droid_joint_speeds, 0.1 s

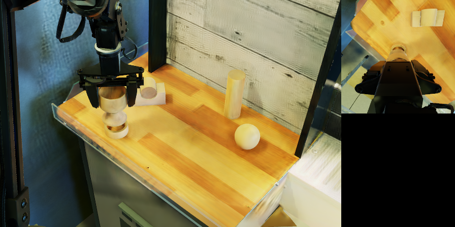R joints 35 22 15 2 52 -14, 275 195 79, -2 0 -100, 74 -67 -1, 48. Camera -54 -248 547, 53 51 -68, 69 -72 0

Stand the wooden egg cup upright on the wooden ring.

[0.02, 0.03, 0.10, 0.01, -0.17, 0.02, 0.93]
